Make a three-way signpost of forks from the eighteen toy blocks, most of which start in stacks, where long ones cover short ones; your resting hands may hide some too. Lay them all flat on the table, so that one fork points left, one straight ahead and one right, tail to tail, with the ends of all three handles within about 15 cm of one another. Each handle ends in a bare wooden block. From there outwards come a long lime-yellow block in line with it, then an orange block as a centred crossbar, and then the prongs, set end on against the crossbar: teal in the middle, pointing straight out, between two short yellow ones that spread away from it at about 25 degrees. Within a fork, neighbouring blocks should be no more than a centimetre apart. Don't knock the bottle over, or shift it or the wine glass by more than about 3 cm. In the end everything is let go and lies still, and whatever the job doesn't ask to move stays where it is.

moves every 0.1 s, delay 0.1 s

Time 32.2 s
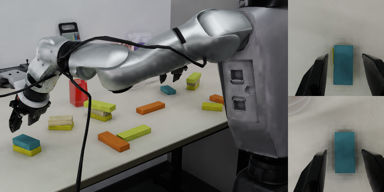C521 R517591531479582553594502535040e554553477 L428589430454582535558498582040e485543396

R499497501 L499498499
R499498501 L499498499
hold
L499498500
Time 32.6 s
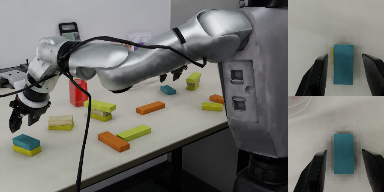C521 R517591532480582554594500535040e554553477 L429589430454582534558498582040e485542396

hold
hold
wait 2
R500507500 L497506502
R501514501 L495513503500501501500
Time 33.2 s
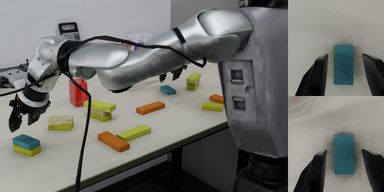C521 R517590532479581555594500535040e554553477 L428589430454582534558499581040e485543397

R501520502 L494520503
R503523502 L495523502499501500500
R503519501 L497518501
R503515500 L499514498
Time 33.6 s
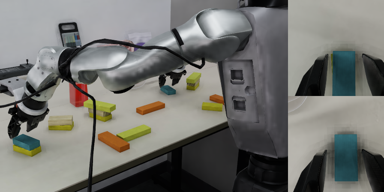C521 R516597532479581555593500536040e555553477 L426595431453581535559499581040e485544400

R503509500 L500509499
R503505500 L501506500
R503504500499500500460 L502505499500500499460
R503504499499500500460 L502503501500501499460
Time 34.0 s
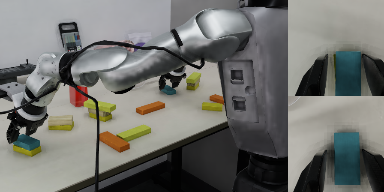C521 R516598533479581555593501536029e555554477 L426596431453581534559500581029e485545401

R503504499499500499472 L502503501500501499472
R503503499499500499472 L502503500500500499472
R503504499499500499472 L501503500500500500472
R502493499 L501492501
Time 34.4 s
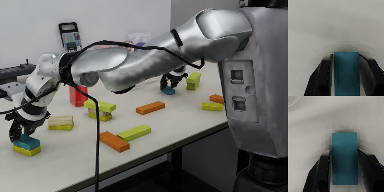C521 R516598533478581555593501536029e556554477 L426596431453581535559499581029e485544401

R502483499 L502482500
R504471498500496500490 L505473500500504499490
R504462498502492503490 L507467501501508500490
R510458493504482504490 L516479501501516499490
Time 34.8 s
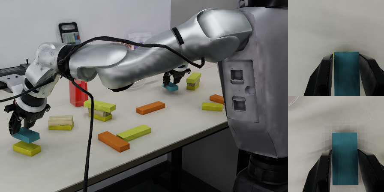C521 R519591532478581554592499539029e559554479 L427589430454582535562501578029e485542397

R518460489505475504490 L524490504501524499490
R523470484506466505490 L531496505501532500490
R516480475504458508490 L534495508502536500490
R514492468501454508490 L536495509503539500490
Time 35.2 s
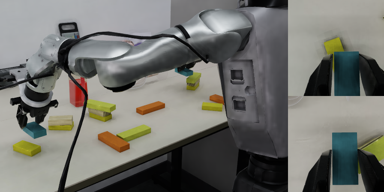C521 R530581532463577552580497560029e574556484 L435588430468583546581499558029e486539390

R516495470500455508490 L535494508503539501490
R518498473499457507490 L534495505502539502490
R518499474498457507490 L534494505502539501490
R523501481500459506490 L534494504502539501490
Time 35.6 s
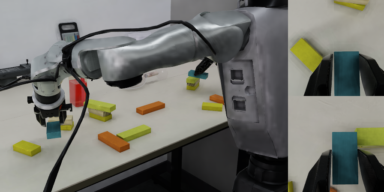C521 R541582520437575520533503594029e602547487 L450587432498581558600497508028e489536382

R527502485501460504490 L534495501501538502490
R530504488502460501490 L534501499501538502490
R534505490503461499490 L534507499501538501490
R537507491505462497490 L533510498501537501490
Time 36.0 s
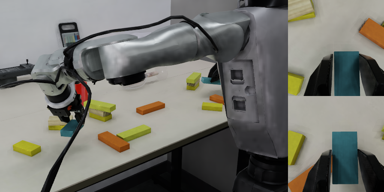C521 R552586512434574485483506598029e610542485 L464588433525580554592497461028e489536382

R539507491505463495490 L531510497500536501490
R532507493505469496490 L525507498500530502490
R526506495505475497490 L520507498500525501490
R518506499504484499490 L513508497500516501490
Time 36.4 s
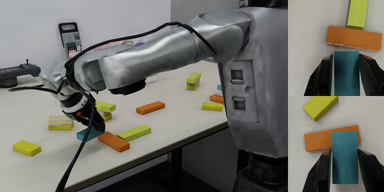C521 R564590506450579463445505584029e609544485 L475592432544580540570497429028e489540383

R512505501504490500490 L508508498500510501490
R505502503503496501490e498495502 L502505499500504501490
R502498504e500493502 L500502499
R500496504 L498499500
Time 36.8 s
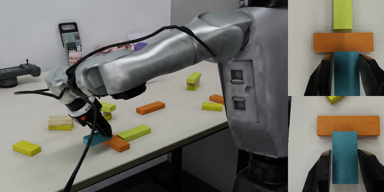C521 R567593505457581460436504577029e608544486 L477594431547581535563497422028e489541384

R499495505501503503490 L498498500
R499494507501503503490 L497498500
R499494507501503503490 L497498500
R498495505501502502490 L498498500
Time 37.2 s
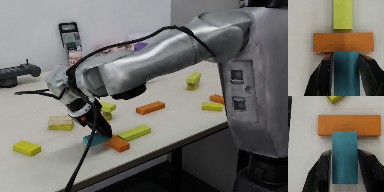C521 R568593506456580460437504578029e608543486 L477594431547581535563497422028e489541384

R498496502 L499498501
R499498501 L499498501
R500498501
hold
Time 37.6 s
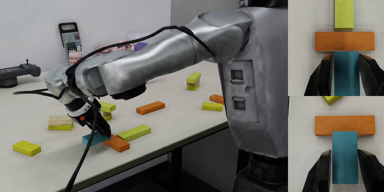C521 R567592506454580461438502578029e607543486 L477594431547581536564498423028e489542384

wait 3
R501502501 L499502499
R501505503 L497504498500501500490
R501507503 L497506498
R502509502 L498508499
R502513500 L500511499
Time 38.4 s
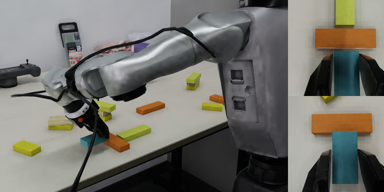C521 R567593508453579462439502579029e606544486 L475595431547581537564498423028e489543385

R501516499 L501515500
R500515498e495501503 L503514501
R500512498e496498503 L503511502
R500507497 L503506502e498498504
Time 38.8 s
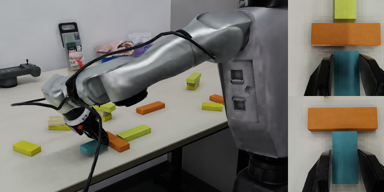C521 R567597508454580462438501578029e605546487 L475599431546581536564498423028e489545386

R501505497 L503504502e498497503
R501502499 L503502501
L502502501
hold
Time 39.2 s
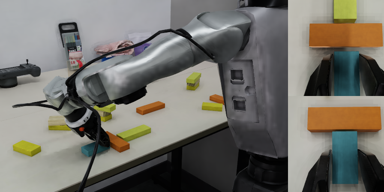C521 R567597507454580461438502578029e604545487 L476600431547581536563497423028e489544386

hold
hold
hold
R500501500500500499514 L500500501500501500515
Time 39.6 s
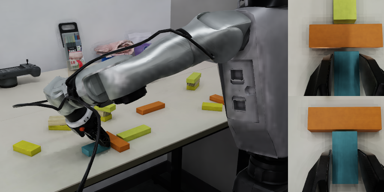C521 R567597507454580461437502578029e604545487 L476600431547581535563498422028e489544387

R500501500500500499514 L500500501500501500515
R500501500500500499511 L501501500499500500511
L501501499
L500501498
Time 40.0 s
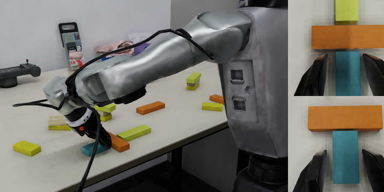C521 R567598507455580461438503578041e604545487 L476600431547581536563498422042e489544387

hold
hold
R500490500 L500490499
R500480500 L500480499
